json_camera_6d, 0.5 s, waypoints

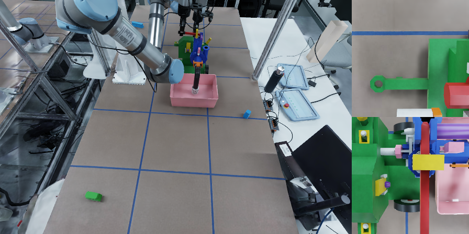R 36 -531 1143, -9 56 82, -7 82 -57, 17. L 136 -616 1365, -13 58 80, -7 81 -59, 64. Camera 1012, 0 -57 -82
{"right": {"position": [0.036, -0.531, 1.143], "rotation": [0.994, 0.110, 0.029, -0.074, 0.821, -0.567], "gripper": 0.017}, "left": {"position": [0.136, -0.616, 1.365], "rotation": [0.989, 0.130, 0.068, -0.065, 0.805, -0.589], "gripper": 0.064}}

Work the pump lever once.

{"right": {"position": [0.042, -0.547, 1.120], "rotation": [0.952, 0.225, 0.205, -0.074, 0.824, -0.562], "gripper": 0.000}, "left": {"position": [0.137, -0.616, 1.364], "rotation": [0.989, 0.132, 0.067, -0.067, 0.806, -0.588], "gripper": 0.064}}
